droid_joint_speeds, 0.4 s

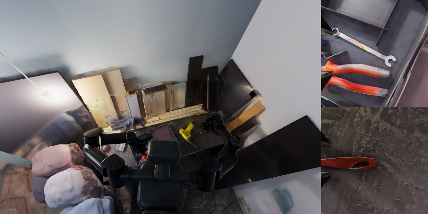R joints -50 -50 72 -57 -150 28 -60, 464 -401 18, 1 -1 -100, -79 -62 0, 38. L joints -58 54 -95 -122 128 49 67, 221 160 73, -1 1 -100, -58 -82 0, 54. Camera -95 18 1393, 50 0 -87, 3 -100 2

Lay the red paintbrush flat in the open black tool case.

[0.00, 0.00, 0.00, 0.01, 0.00, 0.00, 0.00, 0.64, 0.00, 0.00, 0.00, 0.00, 0.00, 0.00, 0.00, 0.49]
